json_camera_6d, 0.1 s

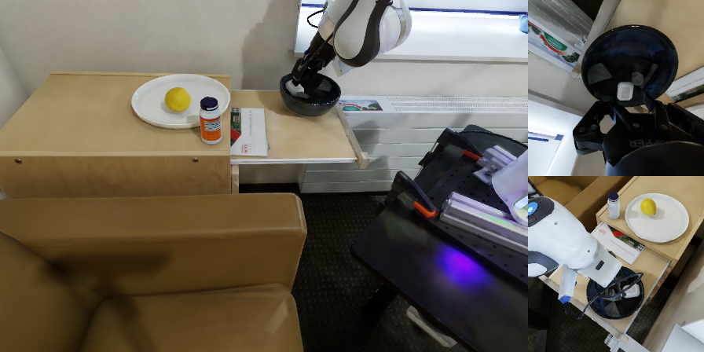R 116 -287 867, -32 36 88, -75 47 -46, 58. Camera 501, 6 -70 -71
{"arm": {"position": [0.116, -0.287, 0.867], "rotation": [0.577, 0.808, -0.119, -0.752, 0.469, -0.463], "gripper": 0.058}}

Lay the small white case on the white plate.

{"arm": {"position": [0.103, -0.279, 0.903], "rotation": [0.577, 0.809, -0.112, -0.758, 0.479, -0.442], "gripper": 0.059}}
